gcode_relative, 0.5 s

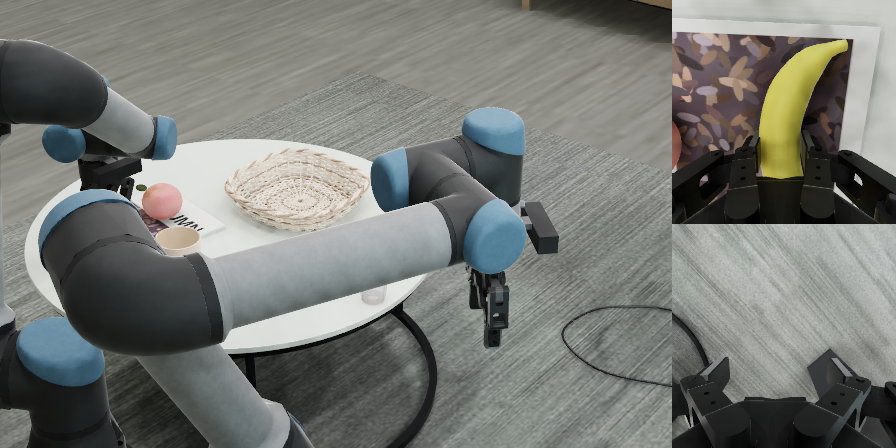R 332 -255 255, 2 -2 -100, -68 -73 0, 85. L 390 646 40, 1 0 -100, -99 11 -1, 33. Camera -728 -910 1120, 65 57 -50, 66 -76 0

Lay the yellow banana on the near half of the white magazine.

T2 G91 G1 X0.2 Y0.0 Z-0.3 A0.0 B0.0 C0.0 S0.4
